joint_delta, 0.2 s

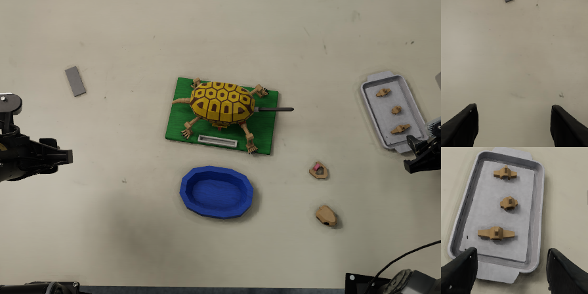R joints -41 98 -29 -85 -37 28, 308 -394 63, 67 17 -72, 36 -93 11, 59. L joints 4 60 -45 -4 56 5, 231 300 194, 39 -1 -92, 2 -100 2, 59. Camera 7 -7 865, 33 1 -94, 0 -100 -1

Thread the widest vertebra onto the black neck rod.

R489533494464452528499 L507491507509498492501
